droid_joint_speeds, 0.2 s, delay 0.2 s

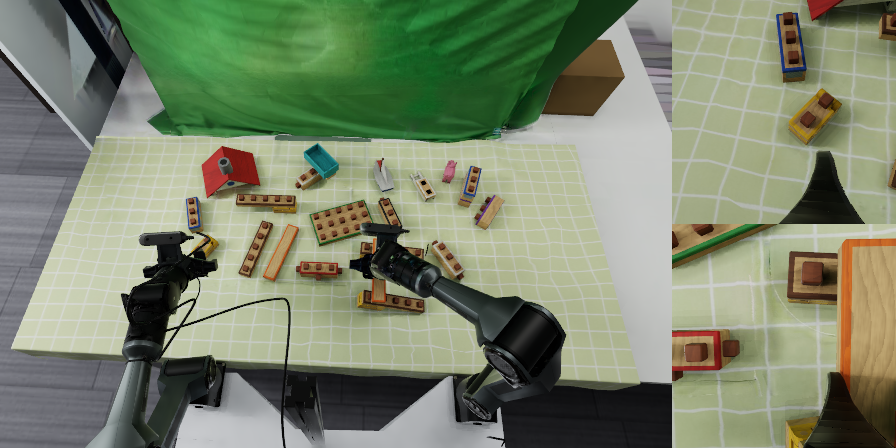R joints 48 92 -58 -17 48 59, 258 -87 89, 28 1 -96, -1 -100 -1, 31. L joints 7 48 -29 1 32 -1, 238 336 157, 66 10 -74, 16 -99 1, 45. Camera -83 -6 977, 45 3 -89, 5 -100 0

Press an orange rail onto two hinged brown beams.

[-0.08, -0.15, -0.10, 0.06, 0.17, -0.13, 1.00, -0.19, 0.17, -0.09, -0.19, 0.00, 0.29, 0.54]
